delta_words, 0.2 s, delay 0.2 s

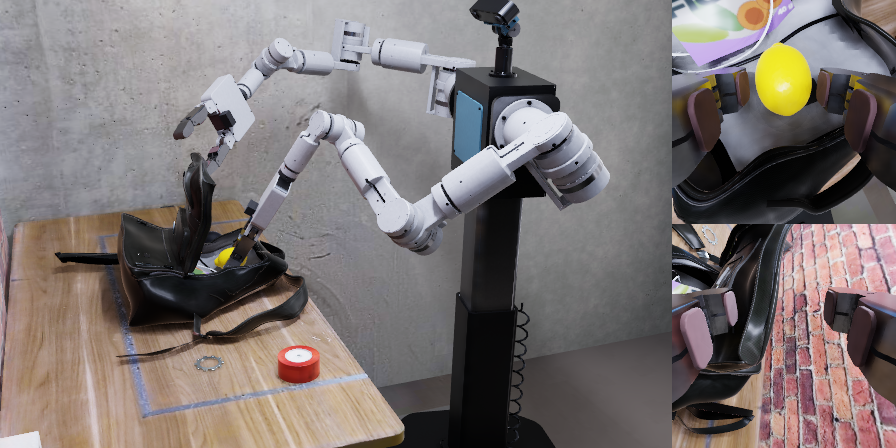R -367 530 1974, -33 33 -88, -44 -88 -17, 101. L -268 803 1938, -51 84 16, 12 -11 99, 84. Base. Head 14 42. Camera 887, 0 34 94, 100 0 0

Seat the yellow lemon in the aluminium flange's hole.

R right 0 tipaway 0 L right 0 close 13 B500500500 E500500
